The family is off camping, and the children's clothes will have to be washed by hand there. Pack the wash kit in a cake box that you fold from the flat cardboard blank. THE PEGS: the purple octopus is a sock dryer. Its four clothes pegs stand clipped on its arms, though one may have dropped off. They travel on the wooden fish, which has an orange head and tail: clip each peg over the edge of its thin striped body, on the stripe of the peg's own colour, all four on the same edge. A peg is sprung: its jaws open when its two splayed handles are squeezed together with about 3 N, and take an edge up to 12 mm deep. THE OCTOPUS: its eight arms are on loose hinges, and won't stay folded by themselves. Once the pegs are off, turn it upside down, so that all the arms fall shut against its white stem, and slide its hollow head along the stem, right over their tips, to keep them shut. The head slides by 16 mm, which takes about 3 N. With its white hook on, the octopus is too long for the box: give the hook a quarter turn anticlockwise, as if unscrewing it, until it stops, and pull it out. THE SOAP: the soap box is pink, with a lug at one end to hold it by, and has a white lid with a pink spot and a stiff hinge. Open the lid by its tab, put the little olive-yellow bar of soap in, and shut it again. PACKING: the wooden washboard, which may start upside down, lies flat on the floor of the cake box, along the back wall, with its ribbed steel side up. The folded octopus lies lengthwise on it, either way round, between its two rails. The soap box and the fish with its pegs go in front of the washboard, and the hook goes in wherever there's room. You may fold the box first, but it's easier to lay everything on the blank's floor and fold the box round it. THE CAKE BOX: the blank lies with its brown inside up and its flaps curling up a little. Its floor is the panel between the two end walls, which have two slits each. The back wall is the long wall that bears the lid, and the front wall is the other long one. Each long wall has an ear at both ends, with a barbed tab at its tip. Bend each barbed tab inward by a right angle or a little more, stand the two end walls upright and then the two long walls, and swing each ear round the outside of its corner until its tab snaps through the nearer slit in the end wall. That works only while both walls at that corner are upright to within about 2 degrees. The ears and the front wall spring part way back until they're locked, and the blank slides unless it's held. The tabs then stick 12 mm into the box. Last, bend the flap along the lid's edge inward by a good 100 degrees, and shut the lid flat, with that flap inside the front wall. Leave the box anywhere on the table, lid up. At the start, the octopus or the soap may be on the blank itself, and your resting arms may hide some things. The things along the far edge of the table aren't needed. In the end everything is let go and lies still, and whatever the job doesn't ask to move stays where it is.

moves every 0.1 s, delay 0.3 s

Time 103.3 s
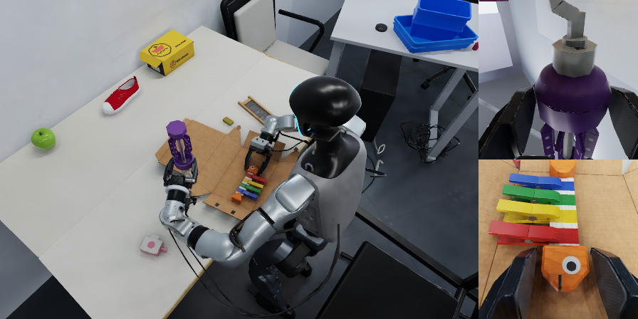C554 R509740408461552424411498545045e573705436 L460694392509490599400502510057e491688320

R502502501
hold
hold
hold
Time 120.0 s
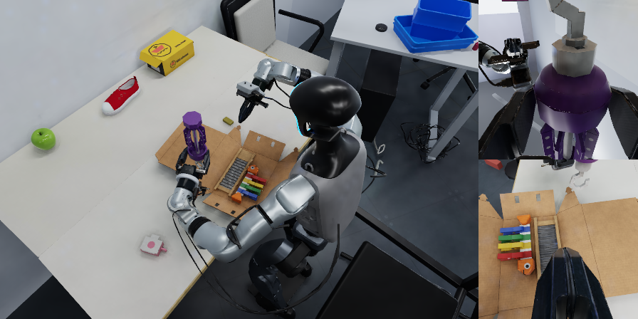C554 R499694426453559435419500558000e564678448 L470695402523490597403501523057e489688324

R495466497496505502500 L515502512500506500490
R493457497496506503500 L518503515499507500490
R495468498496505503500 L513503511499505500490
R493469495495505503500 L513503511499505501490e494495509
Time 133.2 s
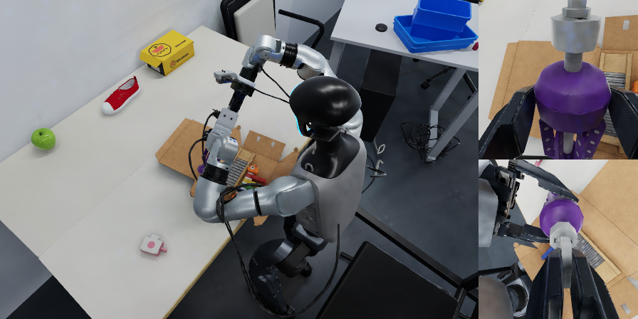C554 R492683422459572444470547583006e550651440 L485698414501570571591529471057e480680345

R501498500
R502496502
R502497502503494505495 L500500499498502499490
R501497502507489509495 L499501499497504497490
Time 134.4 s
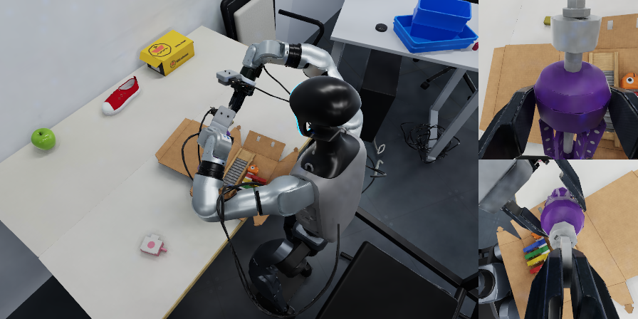C554 R493683422459571443440526576006e554651441 L486698414513573566589520460057e480675344

R500498501510484514495 L499503499496504495490
R500497501509484514495 L498502499496504496490
R500497501509484514495 L498501499497505496490
R500497501510484514495 L498501499497505496490
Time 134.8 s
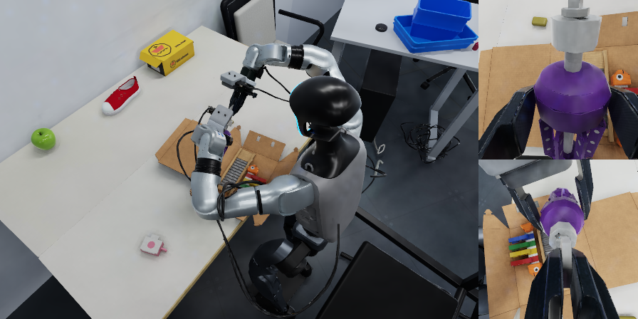C554 R493683422460572443423508564006e556652443 L486698414523575562587513453057e480672344

R500496501510484515495 L498501499496505496490
R500497501510484514495 L499501499496504496490
R500497501509484514495 L498501499496504496490
R500496501509484514495 L499501499496505495490
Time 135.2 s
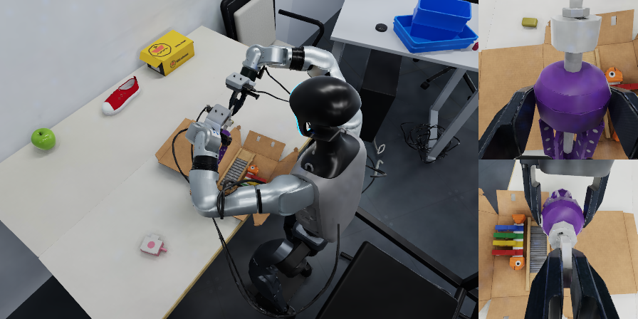C554 R493683422459571443413489548006e558654444 L487698414531576557584507446057e480671345

R500496501506489510495 L499500500498503497490
R500497501503495506495
R503493503500499502495
R504490506499501500495
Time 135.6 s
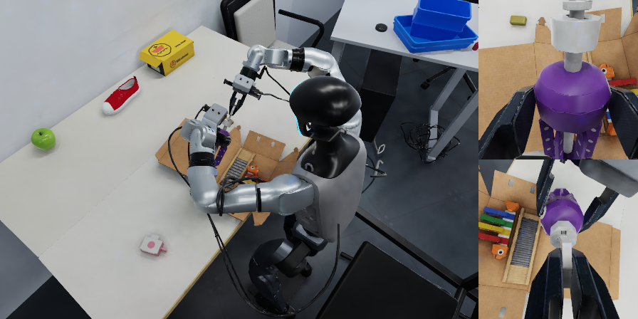C554 R493683422459572443409471529006e558655445 L486698413538577552581499442057e480670347

R505489507
R503491505
R502491504499502501495
R502490504499502500495
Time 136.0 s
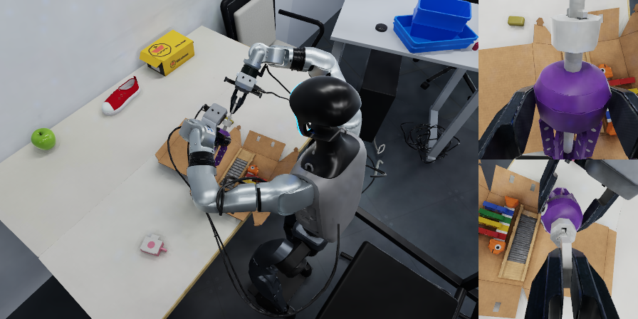C554 R493682423459572443409469526006e559655445 L486698413539577551581498441057e480670348

R503490505
R503490505498502500495
R502491504
R501492503
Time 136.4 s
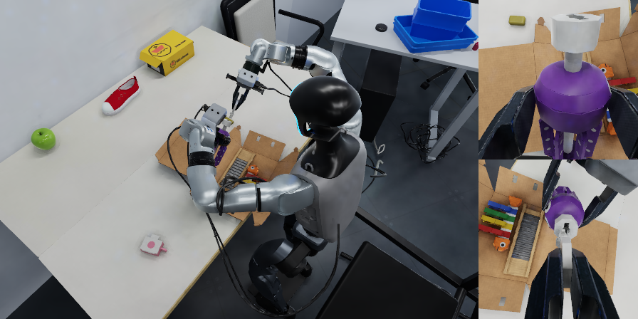C554 R495680425460572443408471527006e560655445 L486698413538577551581499441057e480670348

R500494502
R500495501
R499495500
R499495500
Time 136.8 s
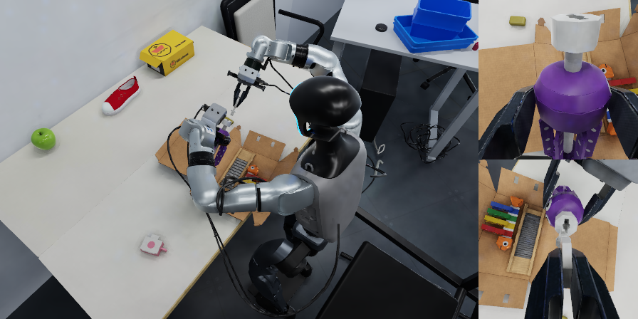C554 R496679426461572443408472528006e560654445 L486698413538577552581499441057e480670348

R499495500
R499497500
hold
hold
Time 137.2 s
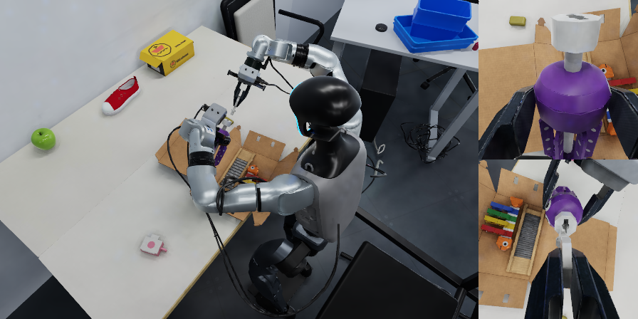C554 R496678426460572443408472528006e560654445 L486698413538577552581499441057e480670348

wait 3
R506505513503499502495 L503507501496499503490
R511511526505497505495 L506514502492499505490
R515516535507495506495 L507520502489498507490
R511512524506495504495 L503516500492498505490
R511512523507495505495 L503516500491497506490
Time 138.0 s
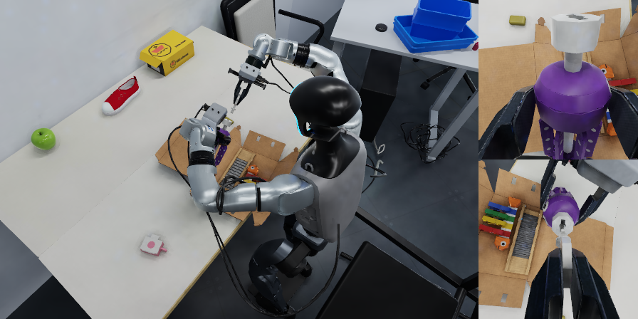C554 R497678429458571443409469528006e561655445 L487699414537578550581499442057e480670349

R514515527507494505495 L504518502490497507490
R517519534508494506495 L507521502488497508490
R512513524506495504495 L501516500492497506490
R514515521507494505495 L501516499491497506490
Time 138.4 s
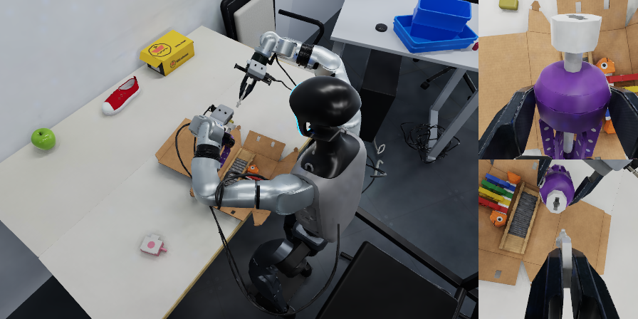C554 R501682438456572446410461522006e564658447 L490704415532585542582498443057e480670353

R518520522508493506495 L503518501490497507490
R522526525510492508495 L506521502488497508490
R525526523511492509495 L503523501488496509490
R527528520512491509495 L503523501487495510490
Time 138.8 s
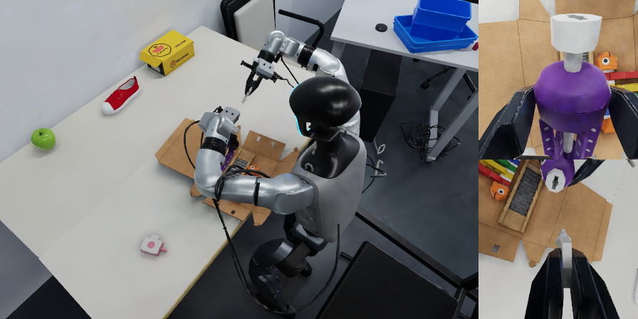C554 R506687448454573449412454513006e566662448 L493710416525591533583497445057e481670359

R524526515511492508495 L502521501488495509490
R524526510511491509495 L501521501488495509490
R527529506511491510495 L501523501487495510490
R526528503510492508495 L501521501488496510490
